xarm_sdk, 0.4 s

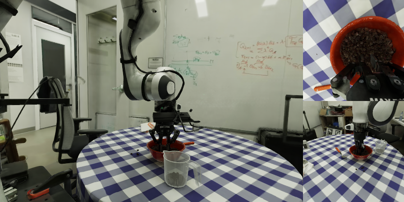R 564 8 28, 0 -1 -100, -72 70 0, 24. Camera 30 -375 298, 76 65 -9, 65 -76 2
arm.set_servo_cartesian([563.5, 8.1, 28.0, -179.8, -0.2, -134.1])
arm.set_gripper_position(233)

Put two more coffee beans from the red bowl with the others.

arm.set_servo_cartesian([563.5, 8.1, 28.0, -180.0, 0.0, -134.2])
arm.set_gripper_position(0)
